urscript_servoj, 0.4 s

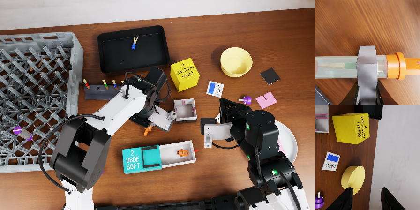R joints 11 39 32 -22 -2 -90, 274 -190 212, 85 20 -48, 47 10 87, 30. L joints -33 116 81 -54 0 86, 313 36 42, 2 -2 -100, -87 50 -3, 16. Camera 21 11 915, 36 -2 -93, -8 -100 -1
servoj([0.1900, 0.6815, 0.5507, -0.3752, -0.0306, -1.5629]) # right
rq_move(174) # right
servoj([-0.5840, 2.0182, 1.4183, -0.9356, -0.0053, 1.4956]) # left
rq_move(212) # left

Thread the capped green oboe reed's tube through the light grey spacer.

rq_move(176) # right
servoj([-0.5815, 2.0217, 1.4078, -0.9393, -0.0179, 1.5072]) # left
rq_move(255) # left
